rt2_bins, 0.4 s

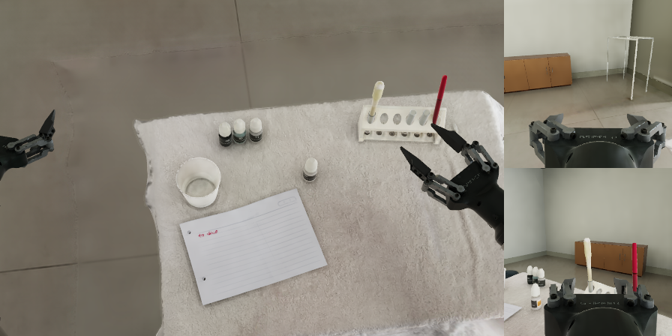R 465 -400 109, 79 61 -9, 61 -79 1, 62. L 538 212 96, 95 -16 -27, -17 -99 -2, 102. Camera 12 -143 957, 43 0 -90, -1 -100 0

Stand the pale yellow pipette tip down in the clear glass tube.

0 120 122 129 128 130 128 1 128 128 128 128 128 128 0
